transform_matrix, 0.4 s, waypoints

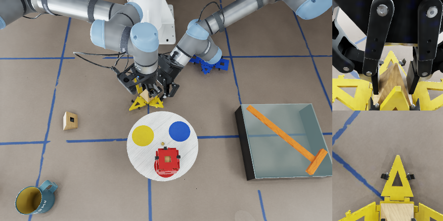R 422 -6 65, 1 0 -100, -77 -64 -1, 37. L 407 11 20, 47 -57 -67, -77 -63 0, 88. Camera 846 8 819, -41 7 -91, 5 100 5
right matrix: 0.635 -0.772 0.010 0.422 -0.772 -0.636 0.000 -0.006 0.006 -0.008 -1.000 0.065; gripper: 0.037
left matrix: 0.422 -0.775 0.471 0.407 -0.520 -0.632 -0.574 0.011 0.743 -0.003 -0.669 0.020; gripper: 0.088

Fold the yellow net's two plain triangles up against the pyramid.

right matrix: 0.638 -0.770 -0.003 0.418 -0.770 -0.638 0.003 -0.004 -0.004 0.000 -1.000 0.065; gripper: 0.000
left matrix: 0.402 -0.775 0.488 0.409 -0.492 -0.632 -0.599 0.005 0.772 0.001 -0.635 0.034
